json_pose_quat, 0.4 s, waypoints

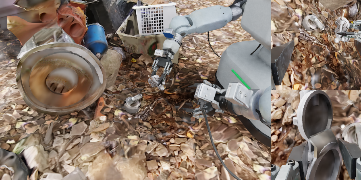R 385 -124 163, 52 55 -65, 67 -74 -10, 39. L 364 159 306, 38 -77 -51, -47 -64 61, 73. Camera 639 672 792, -15 -76 -63, -98 20 0
{"right": {"position": [0.385, -0.124, 0.163], "rotation": [0.191, -0.855, -0.306, -0.372], "gripper": 0.039}, "left": {"position": [0.364, 0.159, 0.306], "rotation": [0.403, 0.858, -0.136, 0.288], "gripper": 0.073}}

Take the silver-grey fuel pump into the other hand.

{"right": {"position": [0.379, -0.051, 0.193], "rotation": [0.348, -0.865, -0.164, -0.323], "gripper": 0.000}, "left": {"position": [0.351, 0.142, 0.276], "rotation": [0.486, 0.844, -0.149, 0.173], "gripper": 0.063}}
